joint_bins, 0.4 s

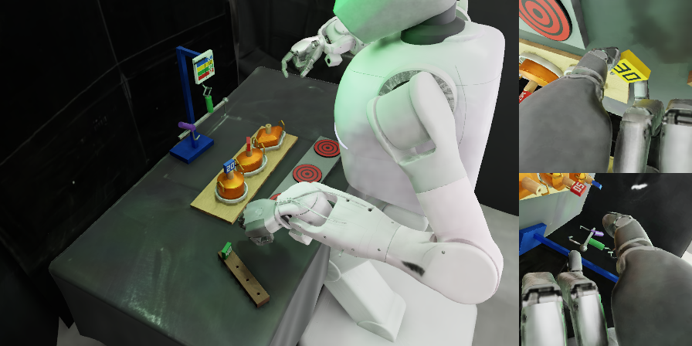R joints -1 -50 98 106 -72 40 -5, 390 -229 218, -10 88 -47, -96 4 28, 45, tips -48 -69 200, -46 -124 200, -24 -79 95, -4 -82 90, 15 -87 80. L joints -37 -29 101 131 -129 18 -28, 289 278 55, 20 -27 -94, 79 61 -1, 31, tips -47 77 196, -46 119 197, -25 78 98, -4 80 93, 15 85 83. Camera -16 879 870, 32 -66 -68, -90 -43 -2

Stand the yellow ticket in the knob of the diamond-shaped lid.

128 128 128 128 128 128 128 130 128 128 128 128 128 128 128 128 128 128 128 128 128 128 128 135 128 121 125 150 124 133 0 128 128 128 128 128 128 128 128 128 128 128 128 128 128 128
